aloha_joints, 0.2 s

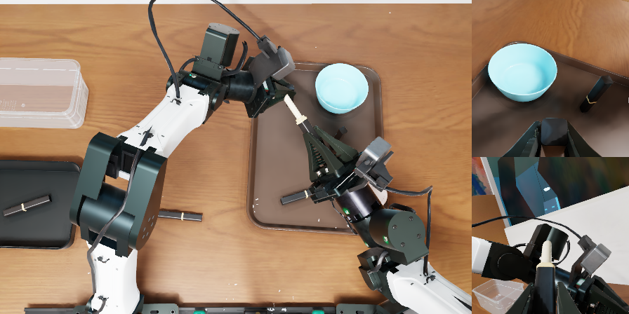R joints 27 65 9 73 -10 22, 281 -80 287, 76 57 30, 64 -70 -30, 14. L joints -23 119 85 -9 51 25, 432 -62 157, 14 -88 -45, -96 -23 16, 14. Camera 26 42 908, 34 0 -94, 0 -100 0
[-0.404, 2.083, 1.476, -0.164, 0.887, 0.438, 0.15, 0.473, 1.133, 0.166, 1.282, -0.181, 0.380, 0.15]

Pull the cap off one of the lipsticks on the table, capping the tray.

[-0.417, 2.165, 1.425, -0.069, 0.876, 0.620, 0.00, 0.473, 1.133, 0.166, 1.282, -0.181, 0.380, 0.00]
